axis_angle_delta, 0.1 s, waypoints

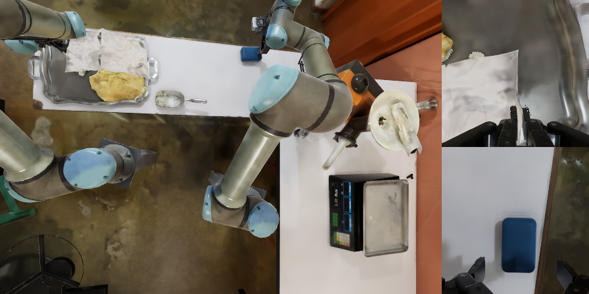R 745 -124 139, 0 1 -100, 91 41 0, 87. L 394 700 55, -5 -1 -100, -18 98 0, 8. Camera 137 41 1051, 7 -16 -98, 32 -93 18

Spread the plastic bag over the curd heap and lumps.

right position: 0.0 0.0 0.0; rotation: 0.17 0.34 -0.92 0.3; gripper: 8.8
left position: 0.0 0.0 0.0; rotation: 0.35 0.89 0.29 0.3; gripper: 0.2
